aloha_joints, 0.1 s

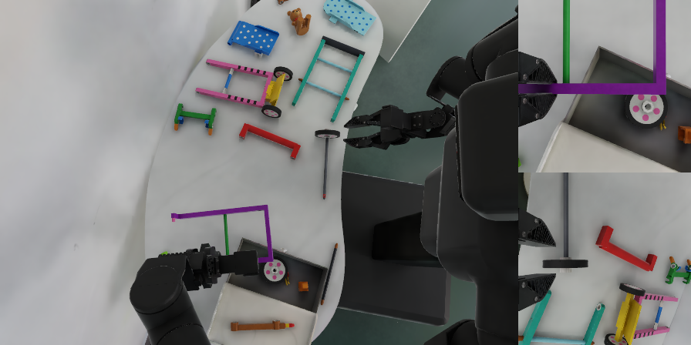R joints 70 -49 13 -156 -29 27 -50, 159 -215 90, 66 -3 -75, 15 -97 17, 34. L joints 71 146 40 -86 1 -30 -48, 425 199 99, -12 -4 -99, -30 95 0, 12. Camera 329 160 963, 5 -23 -97, -98 -21 0
[1.239, 2.552, 0.705, -1.499, 0.021, -0.517, -0.839, 0.11, 1.225, -0.859, 0.224, -2.720, -0.504, 0.464, -0.880, 0.31]

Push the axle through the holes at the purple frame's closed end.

[1.238, 2.552, 0.705, -1.499, 0.021, -0.517, -0.839, 0.00, 1.146, -0.834, 0.246, -2.693, -0.527, 0.511, -0.877, 0.32]
